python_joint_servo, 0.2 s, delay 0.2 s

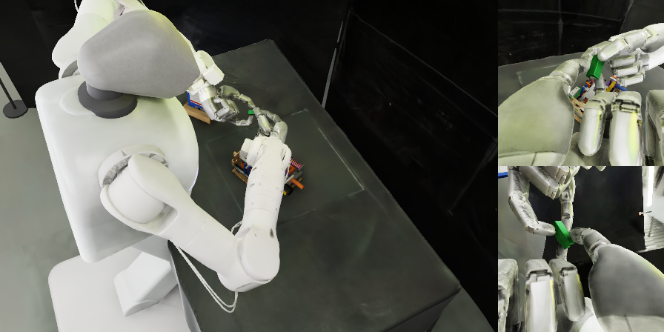R joints 49 -39 25 102 -26 -11 -24, 425 73 215, -11 99 2, -61 -8 79, 14, tips -46 -84 195, -43 -104 194, -27 -77 97, -8 -80 92, 11 -86 81. L joints 105 -63 -42 116 101 -11 -19, 411 87 202, 73 -68 10, -53 -64 -56, 17, tips -45 80 193, -46 106 193, -27 78 98, -5 79 94, 13 85 84. Camera -59 -776 1223, 29 53 -80, 89 -46 1
right.servo_j([0.861, -0.676, 0.437, 1.782, -0.457, -0.191, -0.411])
right.gripper.move(0.014)
right.move_thumb(-0.046, -0.084, 0.195)
right.move_index(-0.043, -0.104, 0.194)
right.move_middle(-0.027, -0.077, 0.097)
right.move_ring(-0.008, -0.080, 0.092)
right.move_little(0.011, -0.086, 0.081)
left.servo_j([1.833, -1.107, -0.728, 2.021, 1.754, -0.197, -0.324])
left.gripper.move(0.017)
left.move_thumb(-0.045, 0.080, 0.193)
left.move_index(-0.046, 0.106, 0.193)
left.move_middle(-0.027, 0.078, 0.098)
left.move_ring(-0.005, 0.079, 0.094)
left.move_little(0.013, 0.085, 0.084)

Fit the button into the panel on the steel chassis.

right.servo_j([0.861, -0.675, 0.436, 1.784, -0.457, -0.189, -0.411])
right.gripper.move(0.000)
right.move_index(-0.043, -0.105, 0.195)
right.move_ring(-0.008, -0.079, 0.092)
left.servo_j([1.833, -1.109, -0.729, 2.024, 1.754, -0.197, -0.325])
left.gripper.move(0.000)
left.move_thumb(-0.044, 0.083, 0.192)
left.move_index(-0.045, 0.103, 0.191)
